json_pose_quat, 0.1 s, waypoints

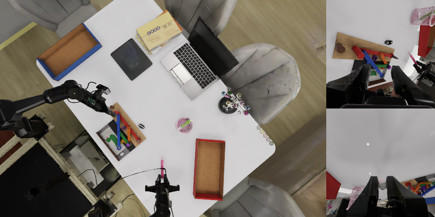R 361 -341 73, 32 39 -86, -78 63 0, 12. L 379 67 140, 15 -61 -78, 26 -74 62, 36. Camera 533 -142 1063, 6 7 -100, 77 -64 0
{"right": {"position": [0.361, -0.341, 0.073], "rotation": [0.235, -0.415, 0.872, 0.112], "gripper": 0.012}, "left": {"position": [0.379, 0.067, 0.140], "rotation": [0.330, 0.932, 0.148, 0.028], "gripper": 0.036}}

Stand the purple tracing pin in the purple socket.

{"right": {"position": [0.355, -0.351, 0.041], "rotation": [0.222, -0.410, 0.879, 0.099], "gripper": 0.009}, "left": {"position": [0.387, 0.072, 0.131], "rotation": [0.275, 0.956, 0.036, 0.100], "gripper": 0.037}}
